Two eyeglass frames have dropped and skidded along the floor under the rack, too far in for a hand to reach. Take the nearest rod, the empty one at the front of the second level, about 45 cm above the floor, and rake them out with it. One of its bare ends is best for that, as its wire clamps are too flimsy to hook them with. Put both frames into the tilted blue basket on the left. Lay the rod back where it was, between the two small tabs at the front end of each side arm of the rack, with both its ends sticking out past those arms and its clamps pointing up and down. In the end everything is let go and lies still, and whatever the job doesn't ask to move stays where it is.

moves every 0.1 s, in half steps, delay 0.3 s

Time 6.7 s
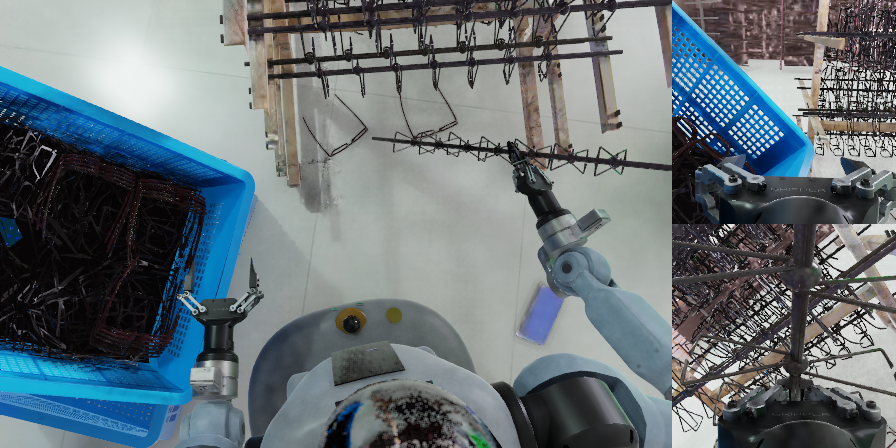C581 R591766340470527592580559509010e642691204 L448741278496526596600500504104e460688122

R481492540513506463492e476548517
R482492536512504467492e472548513
R486494533512506471492
R493494527509506477492
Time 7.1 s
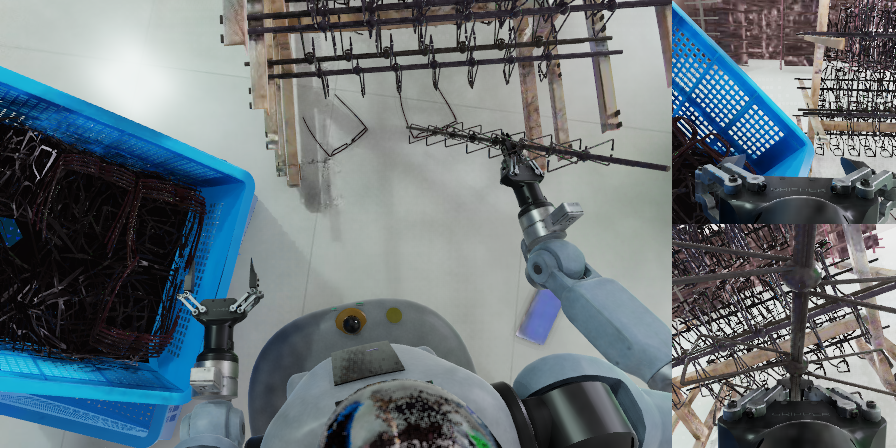C581 R589768346482528594595532508010e640696209 L448741278496526596600500504104e460688122

R491494523508504483492
R494492517505502489492
R496492514505502493492
R499488510
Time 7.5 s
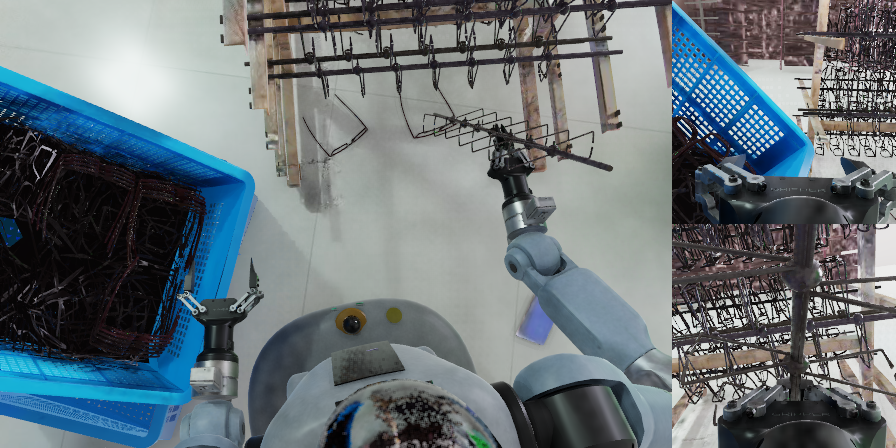C581 R587769351491525596599511506010e635704211 L448741278496526596600500504104e460688122

R497488508
R499486508
R499486508
R499488508
